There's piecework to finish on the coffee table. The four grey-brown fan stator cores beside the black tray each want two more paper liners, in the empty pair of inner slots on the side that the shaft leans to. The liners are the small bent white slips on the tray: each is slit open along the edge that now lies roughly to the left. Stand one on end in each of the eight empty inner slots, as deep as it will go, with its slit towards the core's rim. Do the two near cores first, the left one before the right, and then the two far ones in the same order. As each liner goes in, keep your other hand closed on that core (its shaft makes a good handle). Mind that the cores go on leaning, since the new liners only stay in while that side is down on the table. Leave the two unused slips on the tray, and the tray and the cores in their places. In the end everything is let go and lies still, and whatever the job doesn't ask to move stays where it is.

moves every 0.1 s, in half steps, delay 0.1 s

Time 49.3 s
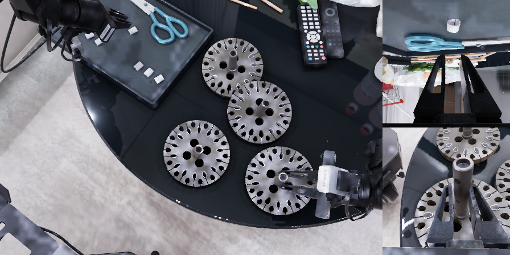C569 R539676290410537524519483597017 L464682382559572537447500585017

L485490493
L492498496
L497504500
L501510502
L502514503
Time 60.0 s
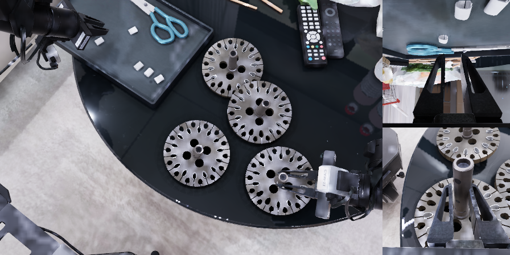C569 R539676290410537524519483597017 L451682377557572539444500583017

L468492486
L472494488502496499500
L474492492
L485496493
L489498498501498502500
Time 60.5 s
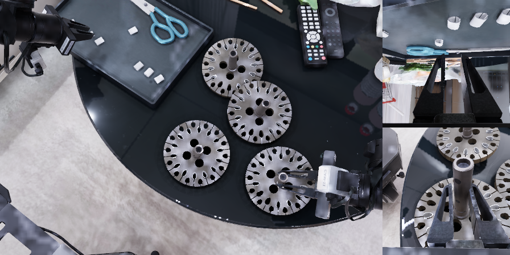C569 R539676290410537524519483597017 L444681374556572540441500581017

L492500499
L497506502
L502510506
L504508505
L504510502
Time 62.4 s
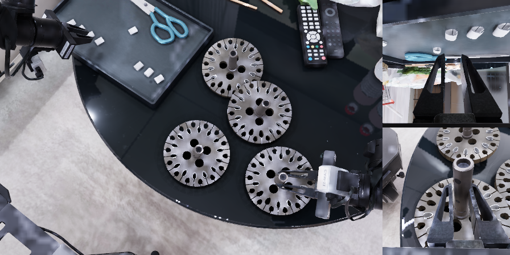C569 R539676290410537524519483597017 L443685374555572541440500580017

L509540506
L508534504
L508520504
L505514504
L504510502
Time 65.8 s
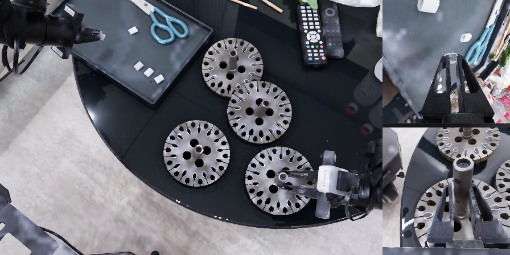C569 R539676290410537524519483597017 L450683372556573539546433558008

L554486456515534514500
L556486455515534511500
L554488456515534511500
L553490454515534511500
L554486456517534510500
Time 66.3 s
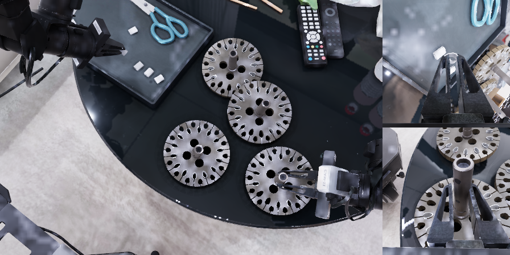C569 R539676290410537524519483597017 L463681362559574532568433531008

L556486455517534510500
L556488455517534510500
L555488453517534510500
L555488453516534508500
L555486453516536508500
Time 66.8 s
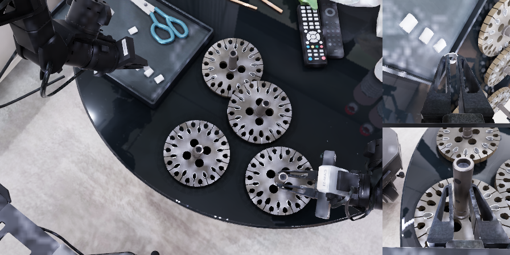C569 R539676290410537524519483597017 L475678352560575526578437502008

L554486456517536507500
L556486457517534507500
L557486459519534506500
L558484458518536504500
L558484458518536504500
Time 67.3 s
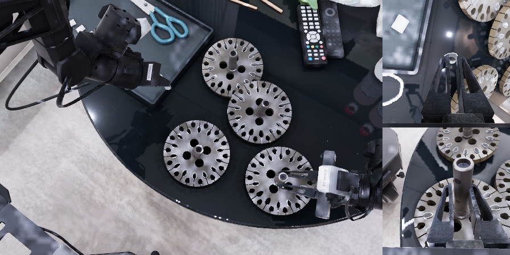C569 R539676290410537524519483597017 L487677340561578518578446469008

L558484458520534503500
L560484457518534502500
L559484455517536503500
L558484458518536502500
L558482458520534500500
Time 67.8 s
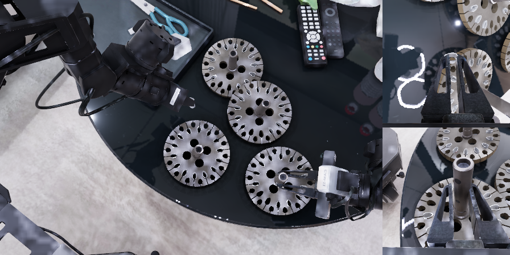C569 R539676290410537524519483597017 L501675328562578510564458436008

L557484456519534499500
L559484455517536500500
L557486456517536500500
L559486455519534499500
L554494451519534499500
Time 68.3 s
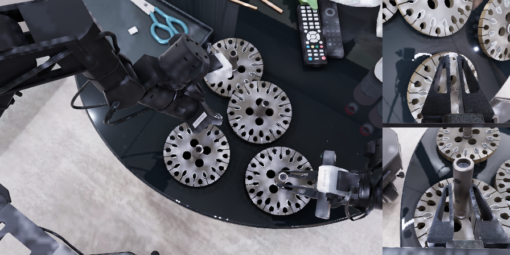C569 R539676290410537524519483597017 L514671317563578503540470413008

L551496448519536499500
L545500450516534498500
L543504450518534497500
L535508450518534497500
L530512449518534497500
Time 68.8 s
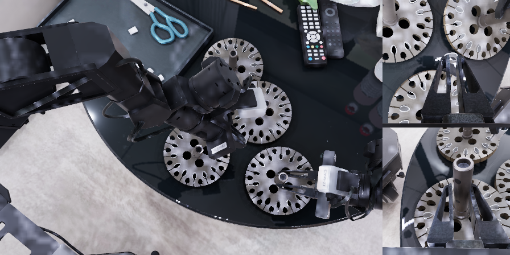C569 R539676290410537524519483597017 L524671305564577496511486402008

L524516451518534497500
L519518454516534495500
L517518458518534494500
L516516461518534494500
L515516462517534493500
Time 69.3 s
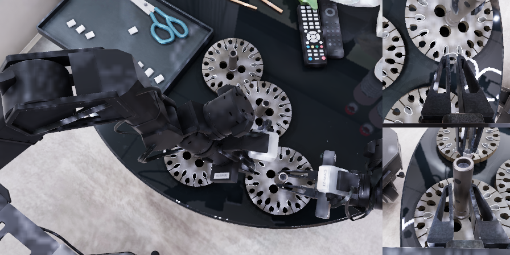C569 R539676290410537524519483597017 L528676294563577489480502402008

L516516464517534493500
L513518471517534493500
L515516472517534493500
L515516479513524493500
L513514483508516494500
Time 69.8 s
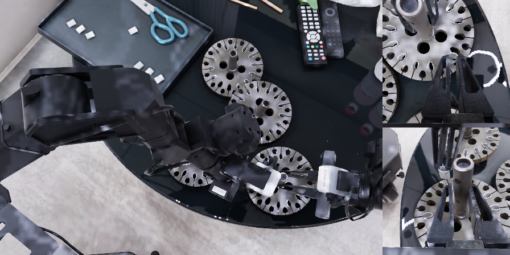C569 R539676290410537524519483597017 L530680288562576482454517413008

L510510490505510496500
L509508491
L511506492
L509506491
L509508491
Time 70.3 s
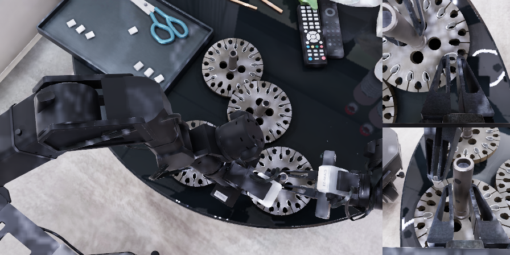C569 R539676290410537524519483597017 L532683285562576480447521418008

L510508493
L510506493
L508504494
L505500496
L504498499
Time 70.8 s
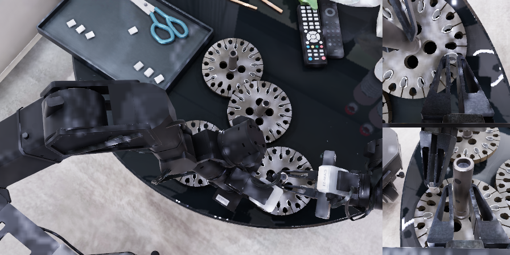C569 R539676290410537524519483597017 L533685284562576479447521418008

L504498499
L504498499
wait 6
L504502495
L507506493
L507506493
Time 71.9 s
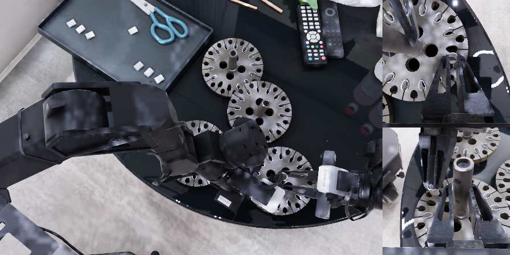C569 R539676290410537524519483597017 L534685283563575480447522418008

L507508493
L508508494
L505508494
L503504498
hold
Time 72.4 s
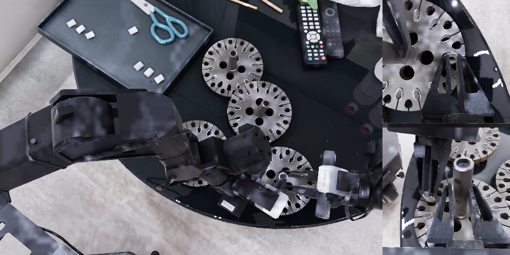C569 R539676290410537524519483597017 L535687282562575480447521418008

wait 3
L500502503
L500504507
L501506504
L502506503
L501506502
L500506500
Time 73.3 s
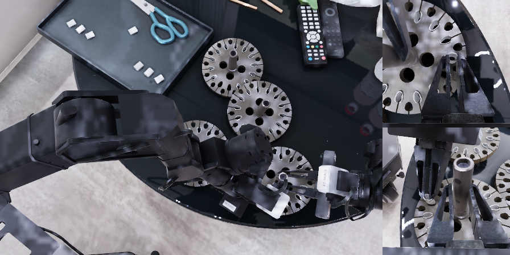C569 R539676290410537524519483597017 L536688282563575480447522418008

L500506497
L499506496
L500508497
L502504499
L502504499
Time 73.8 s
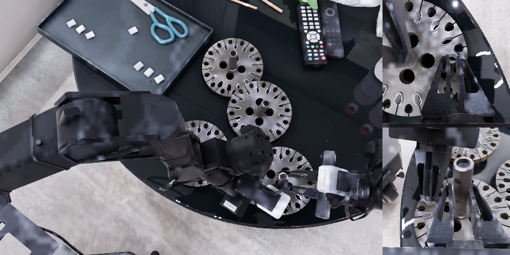C569 R539676290410537524519483597017 L537689282563575480447522418008

L502504499
L501504502
L501504504
L500504503
hold
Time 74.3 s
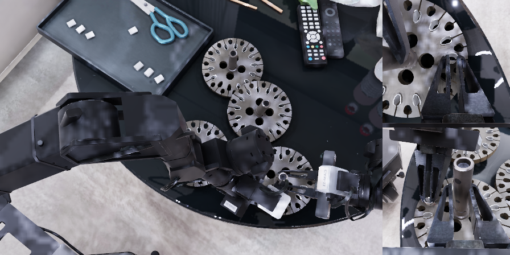C569 R539676290410537524519483597017 L537689282563575480447522418008

hold
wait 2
L498502501500500500510
L500502500500500500510
L500502500500500500507
hold
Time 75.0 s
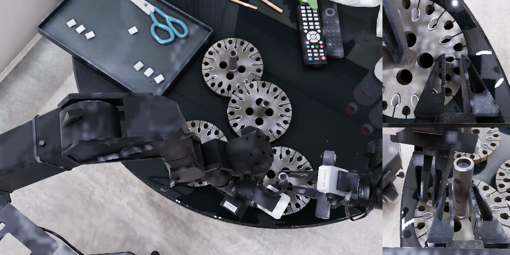C569 R539676290410537524519483597017 L537690282562575480447521418017

L501496502
L500496500
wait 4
L488482504
L476464508
L467446516492488503500
L463442524486476505500
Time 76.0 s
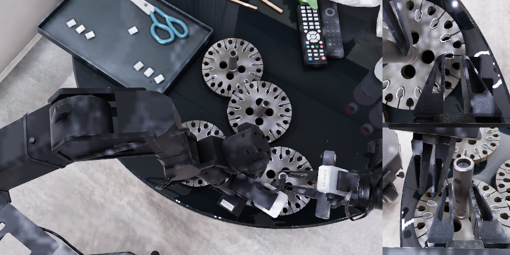C569 R539676290410537524519483597017 L535685282563575480449521417017

L461442528483470507500
L461446528481468508500
L462448530480466507500
L463446531482466506500
L462450533483466507500
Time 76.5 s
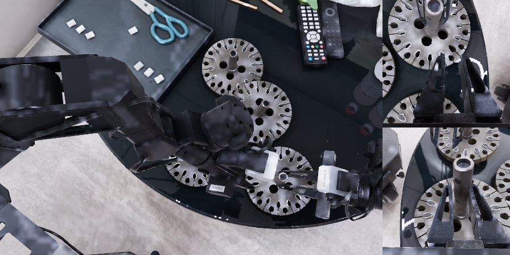C569 R539676290410537524519483597017 L527671289565575485473504404017

L461450535482466506500
L456458542482466506500
L453466544482466506500
L450476546479466505500
L447484546479466505500
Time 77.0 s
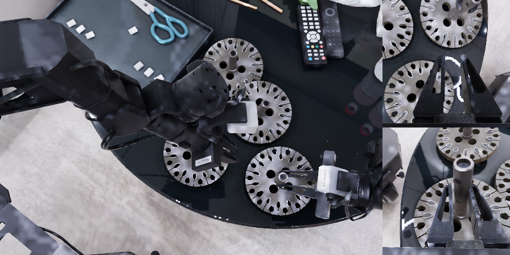C569 R539676290410537524519483597017 L517660298565576492503486401017

L445494550481466504500
L444502548481466504500
L444510548481466504500
L444512548480466502500
L445514550480464502500
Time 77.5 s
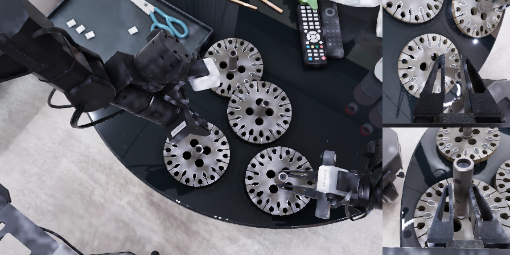C569 R539676290410537524519483597017 L505659310565576497532469410017

L445516550480464502500
L445514547480466500500
L445514547480466500500
L444516548481464501500
L446516549480464500500
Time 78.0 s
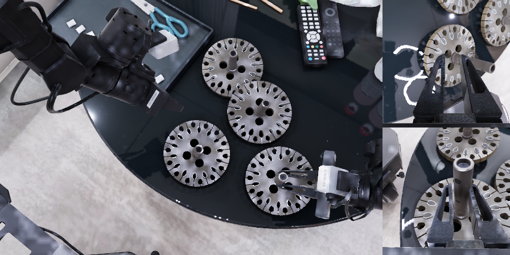C569 R539676290410537524519483597017 L492662322565576503557455431017

L445516547480466500500
L444518548478466501500
L445518547479464498500
L445518547479464498500
L444520545479466498500
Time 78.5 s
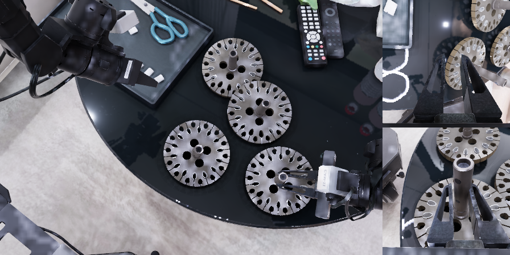C569 R539676290410537524519483597017 L480664334565576510572443460017

L445518547479464498500
L446518549480464497500
L446516549479466495500
L446516549479466495500
L446516551479464495500
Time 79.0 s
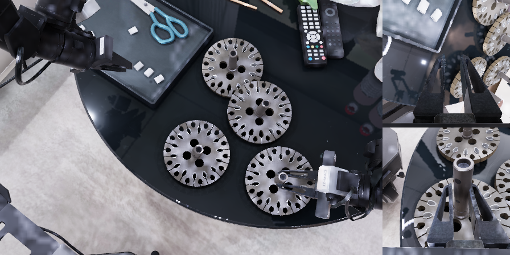C569 R539676290410537524519483597017 L467668345564576515577436494017

L447516550481464494500
L446516549481464494500
L448516547480466492500
L448514547480466492500
L451514548480466492500
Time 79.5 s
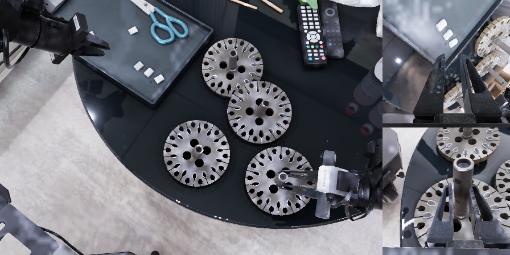C569 R539676290410537524519483597017 L454671357563575521569434529017

L454514546481466491500
L456514542481466491500
L456514539480466490500
L460512536480466490500
L461514535481468491500
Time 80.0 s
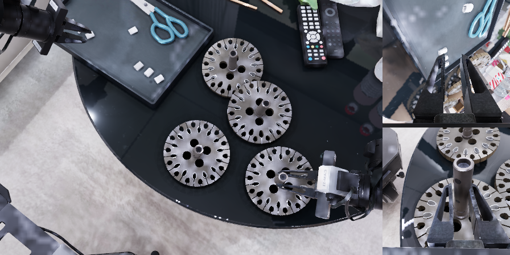C569 R539676290410537524519483597017 L444674368562574527550436558017

L466514532480468490500
L469514532482468488500
L473514527482468488500
L476514525482468488500
L488520521486476491500
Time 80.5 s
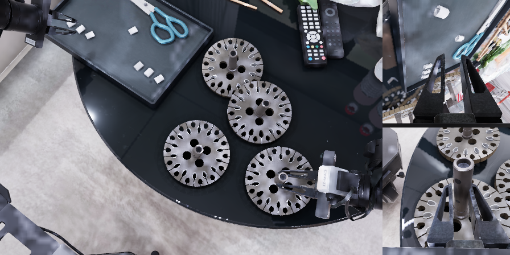C569 R539676290410537524519483597017 L436677375560573532524445580017

L497526517493484493500
L500524510495490496500
L498514501467462482500
L498504501441430466500
L500502500436422462500
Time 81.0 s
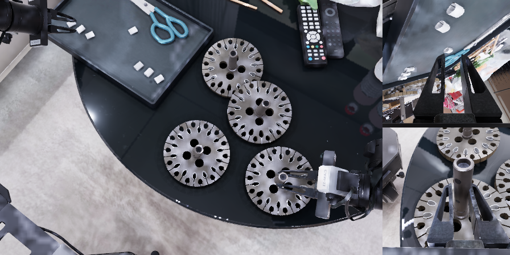C569 R539676290410537524519483597017 L435680378560572535500457590017

L500502500436422462500
L503510500463458480500
L504514502492492496500
L504518499
L506516501
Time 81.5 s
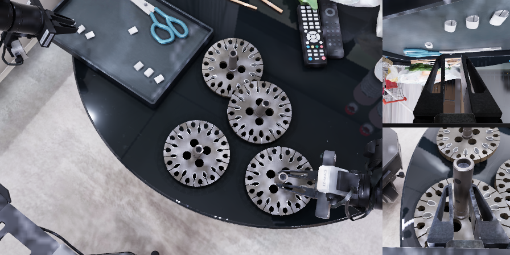C569 R539676290410537524519483597017 L435681378560572535450500586017

L507516503
L504516502
L504514502
L501508502
L503504500
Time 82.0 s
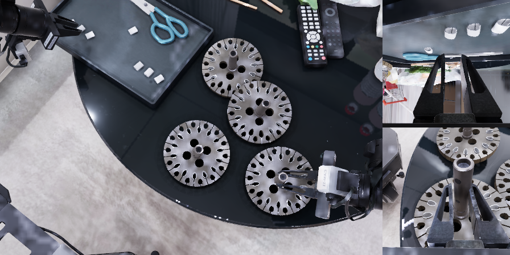C569 R539676290410537524519483597017 L436684379560572535450500586017

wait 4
L505520504
L510536507
L512540503
L511532502
L508520504
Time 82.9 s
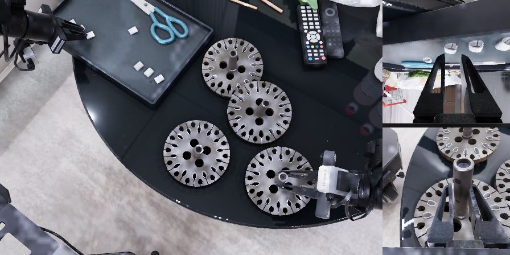C569 R539676290410537524519483597017 L438690379560572535450501586017

L506512505
L504508502
L501508502
L501506502
L501504502
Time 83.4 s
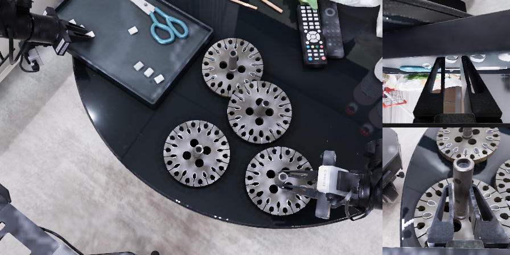C569 R539676290410537524519483597017 L439692380560572535450500586017

L501502502500502500489
L500502500500502500489
L500502500500500500495
hold
hold
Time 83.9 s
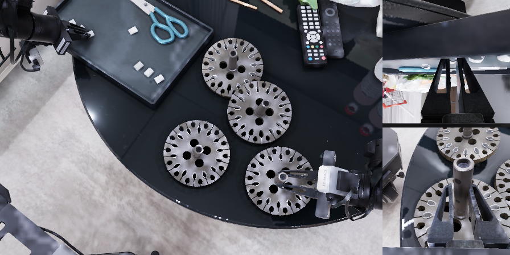C569 R539676290410537524519483597017 L440693381560572535450500587008

hold
L500490497
L499476498
L500452500
L501432504
L501452504
L500478503
hold
